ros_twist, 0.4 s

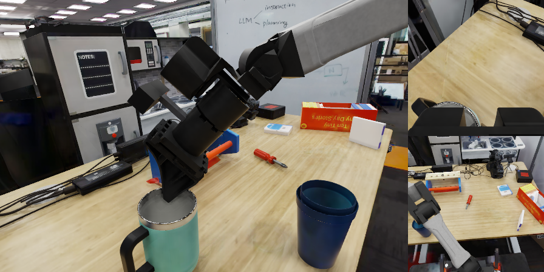R 490 388 118, 57 43 -69, 59 -81 -2, 7. Camera 238 587 342, 61 -71 -36, -77 -64 -5

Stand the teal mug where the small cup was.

twist: {linear: {x: 0.000, y: 0.000, z: -0.003}, angular: {x: 0.01, y: 0.00, z: -0.01}}
gripper: {position: 0.000}
